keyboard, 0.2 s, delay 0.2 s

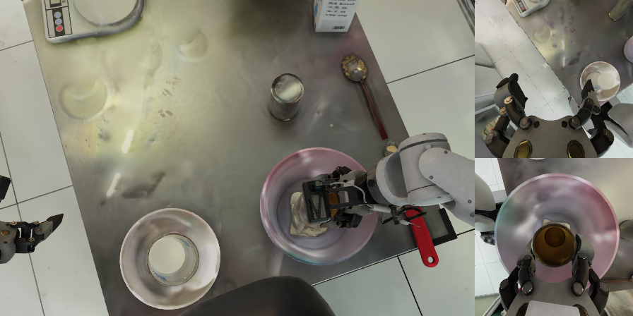R 156 1052 189, -57 82 -8, -15 0 99, 70. L -340 907 162, 19 71 68, 96 1 -28, 112. Camera 1159, 0 97 26, 100 0 0

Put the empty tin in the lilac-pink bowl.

R> f1 x41
